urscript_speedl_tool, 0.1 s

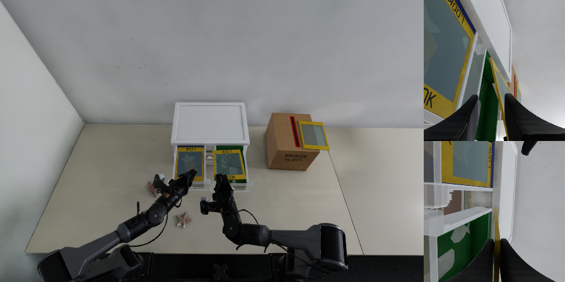R 39 778 367, -20 27 94, -2 -96 27, 4. L -64 772 378, 51 29 81, 33 -94 12, 22. Camera 1055, 1 82 57, 100 -2 0

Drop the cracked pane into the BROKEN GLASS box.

speedl(in_tool([-0.003, 0.002, 0.004, 0.00, 0.00, 0.00]), a=5) # right
rq_move(255) # right
speedl(in_tool([0.101, -0.099, -0.082, 0.26, 0.61, -0.83]), a=5) # left
rq_move(185) # left
